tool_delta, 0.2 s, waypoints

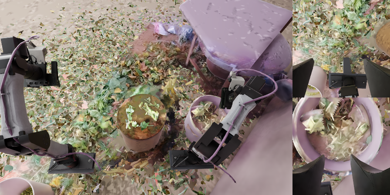R 417 758 399, 6 86 51, 100 -1 -10, 43. L -422 617 422, -3 87 49, 100 1 6, 87. Camera 1218, 1 86 50, 100 -2 0

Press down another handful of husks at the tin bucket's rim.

R499499502500500502500 L500500500500500500500
